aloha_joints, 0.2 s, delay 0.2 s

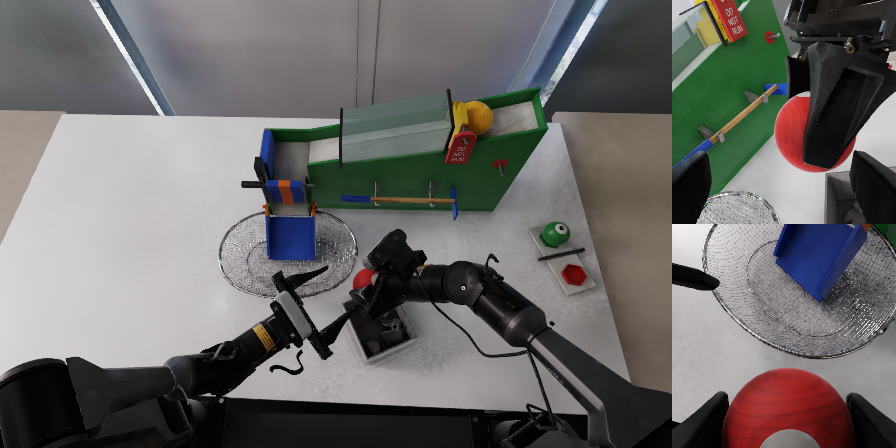R joints 36 81 -50 44 35 -45, 243 -27 178, 24 62 -75, 78 -59 -24, 65. L joints -56 79 -11 -5 -57 18, 215 33 198, 65 -75 -13, -74 -58 -34, 82. Camera 3 0 875, 46 5 -89, 6 -100 -2
[-0.986, 1.386, -0.197, -0.090, -0.999, 0.314, 0.82, 0.631, 1.420, -0.869, 0.776, 0.616, -0.788, 0.65]

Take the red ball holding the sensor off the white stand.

[-0.986, 1.386, -0.197, -0.090, -0.999, 0.314, 0.83, 0.649, 1.437, -0.921, 0.800, 0.598, -0.802, 0.54]
